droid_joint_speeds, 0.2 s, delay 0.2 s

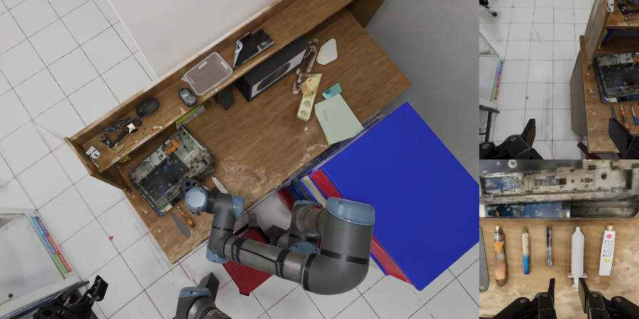R joints -47 -89 -127 -54 90 37, 393 -93 98, 0 0 -100, 8 -100 0, 32. L joints -45 -53 -111 -86 69 41, 374 319 420, 48 -3 -88, -1 -100 3, 87. Camera 291 -187 1345, 13 -10 -99, -60 -80 0

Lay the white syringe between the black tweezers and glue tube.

[0.01, 0.01, 0.01, -0.02, 0.00, 0.01, 0.64, 0.00, 0.00, 0.00, 0.00, 0.00, 0.00, 0.00]
